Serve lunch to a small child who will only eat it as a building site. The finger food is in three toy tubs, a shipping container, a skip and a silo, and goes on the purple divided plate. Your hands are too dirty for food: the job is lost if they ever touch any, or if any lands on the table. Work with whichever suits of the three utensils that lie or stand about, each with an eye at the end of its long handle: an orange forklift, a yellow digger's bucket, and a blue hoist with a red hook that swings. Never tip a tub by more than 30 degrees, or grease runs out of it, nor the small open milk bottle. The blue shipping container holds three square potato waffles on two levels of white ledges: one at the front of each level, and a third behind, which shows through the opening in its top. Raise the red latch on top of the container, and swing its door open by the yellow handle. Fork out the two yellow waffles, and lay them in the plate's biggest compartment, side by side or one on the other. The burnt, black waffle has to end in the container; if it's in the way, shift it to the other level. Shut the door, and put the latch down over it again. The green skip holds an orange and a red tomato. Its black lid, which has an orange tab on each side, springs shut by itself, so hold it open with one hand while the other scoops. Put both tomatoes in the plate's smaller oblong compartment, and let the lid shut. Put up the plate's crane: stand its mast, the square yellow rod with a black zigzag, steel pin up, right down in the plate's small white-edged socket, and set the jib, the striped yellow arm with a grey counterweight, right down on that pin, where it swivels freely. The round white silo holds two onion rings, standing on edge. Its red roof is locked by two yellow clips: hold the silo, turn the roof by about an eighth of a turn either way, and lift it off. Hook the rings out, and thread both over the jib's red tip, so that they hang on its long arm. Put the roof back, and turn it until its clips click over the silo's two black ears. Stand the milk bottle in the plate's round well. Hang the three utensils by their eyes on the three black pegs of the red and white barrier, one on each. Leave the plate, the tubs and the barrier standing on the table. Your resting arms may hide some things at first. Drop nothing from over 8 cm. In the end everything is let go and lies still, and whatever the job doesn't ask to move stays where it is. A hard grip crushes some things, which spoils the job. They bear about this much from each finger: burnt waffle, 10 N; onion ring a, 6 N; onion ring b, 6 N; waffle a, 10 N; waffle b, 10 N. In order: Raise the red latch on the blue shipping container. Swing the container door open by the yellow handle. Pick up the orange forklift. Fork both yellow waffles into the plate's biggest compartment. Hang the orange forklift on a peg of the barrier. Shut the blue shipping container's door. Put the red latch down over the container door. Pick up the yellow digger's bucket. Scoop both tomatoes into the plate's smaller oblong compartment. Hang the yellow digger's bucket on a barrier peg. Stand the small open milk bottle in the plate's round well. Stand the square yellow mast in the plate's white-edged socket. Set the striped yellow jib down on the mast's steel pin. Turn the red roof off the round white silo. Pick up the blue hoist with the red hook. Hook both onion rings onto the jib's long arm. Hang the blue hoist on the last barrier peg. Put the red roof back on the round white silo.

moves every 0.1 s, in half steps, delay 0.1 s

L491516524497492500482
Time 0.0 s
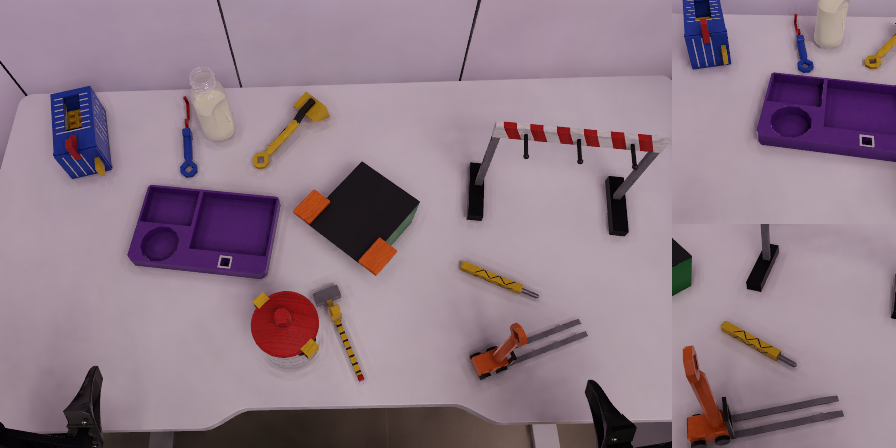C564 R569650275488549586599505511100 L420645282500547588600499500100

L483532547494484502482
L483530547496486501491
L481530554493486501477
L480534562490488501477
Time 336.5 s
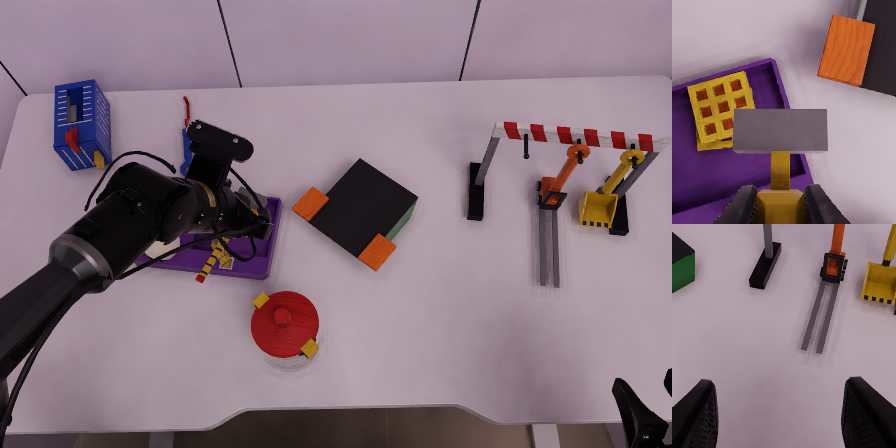C564 R569650274487549586599507511046 L460668339518588543591502458016

L462494493505494493490
L465496493503494495490
L468496494503494495490
L480496496502496496490
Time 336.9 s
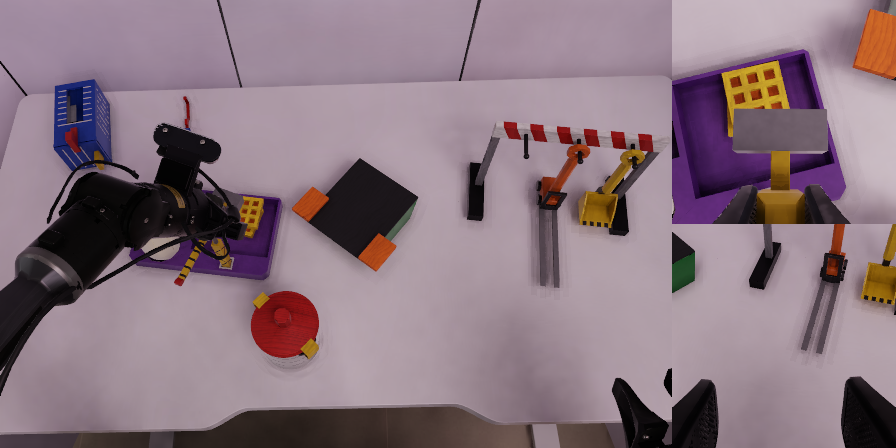C564 R569650274487549586599507511046 L453667339518587545592500462016

L493504495
L499510496
L502514496
L502516496
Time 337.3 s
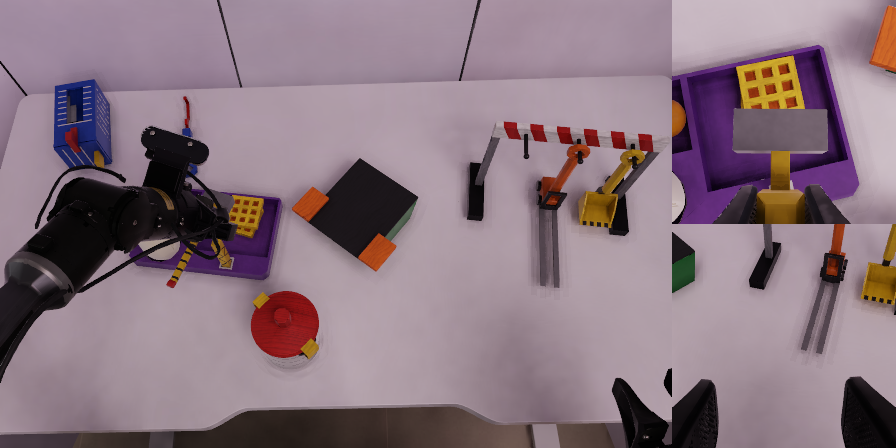C564 R569650274487549586599507511046 L452669338518587546593500463016

L503516497
L503518497
L503514497
L503510497
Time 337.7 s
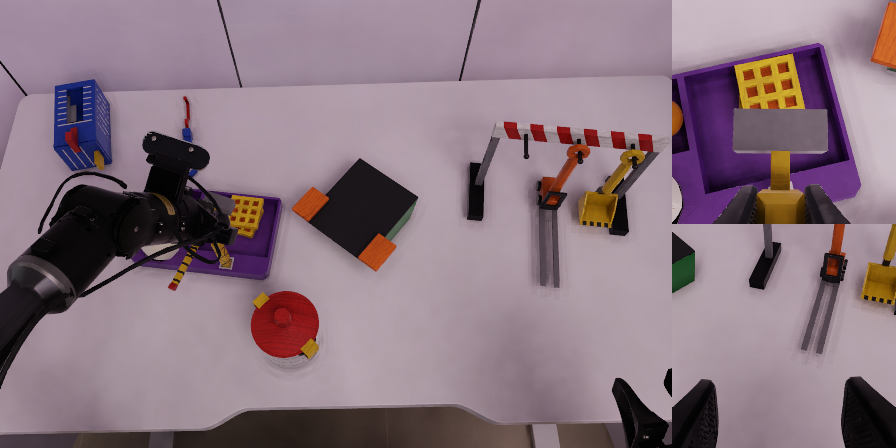C564 R569650274487549586599507511046 L452670338519587546593500463016

L503508497
L503508497
L503508497
L503508497
L503506497
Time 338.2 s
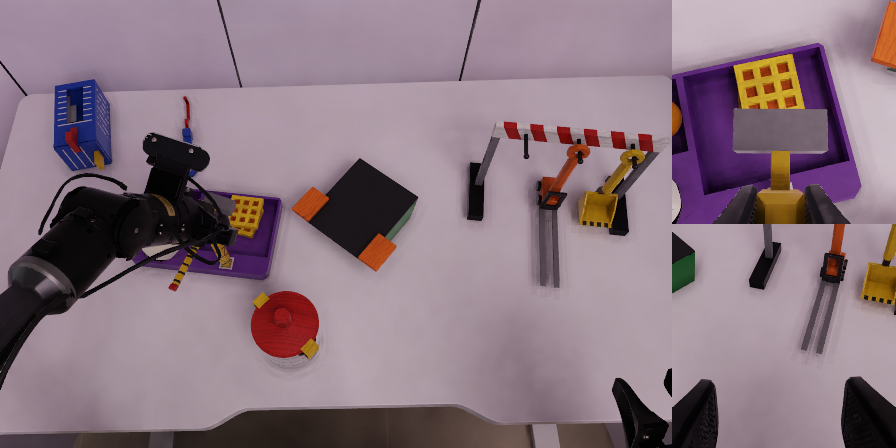C564 R569650274487549586599507511046 L452671338519587546593499463016

L503504497
hold
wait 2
L500506497502498499490
L499512496504498499490
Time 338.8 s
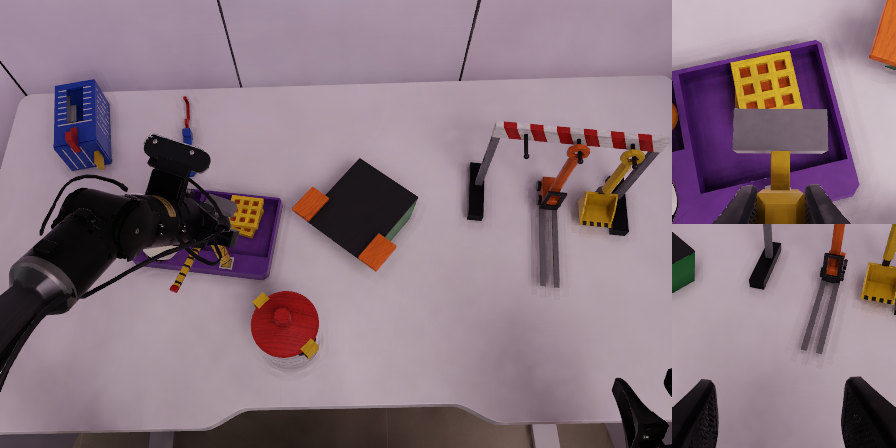C564 R569650274487549586599507511046 L452672338519587546593499463016

L499512496
L499510498
L498508501
L500506503
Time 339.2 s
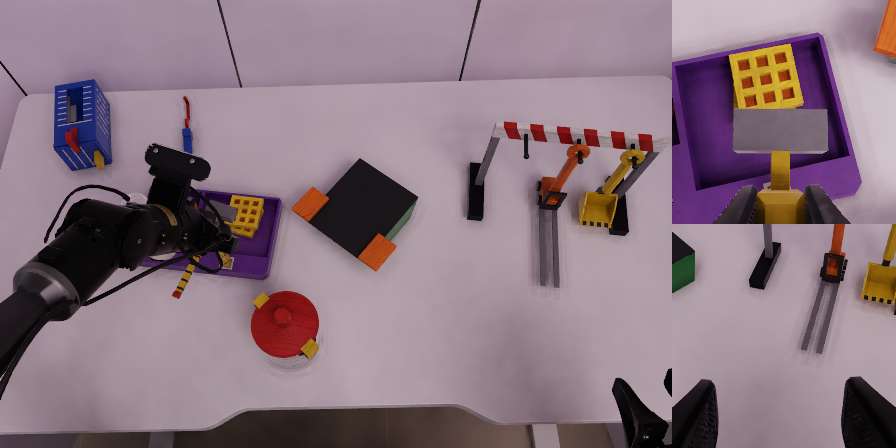C564 R569650274487549586599507511046 L451674337520586547593499464016

L498510501
L500512500
L500514500
L498514501
